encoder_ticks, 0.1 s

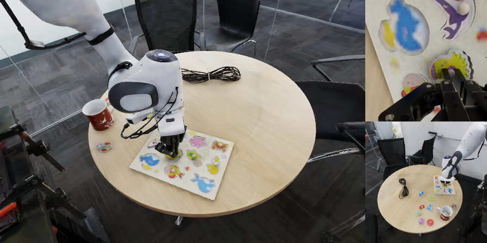R joints -2 60 -10 -107 20 161 49, 531 -144 24, -9 -1 -100, 97 22 -9, 12. Camera 341 -493 589, 39 56 -73, 75 -65 -9
2026,2734,1932,834,2274,3881,2611,12

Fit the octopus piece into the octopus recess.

2022,2741,1938,836,2278,3904,2607,0
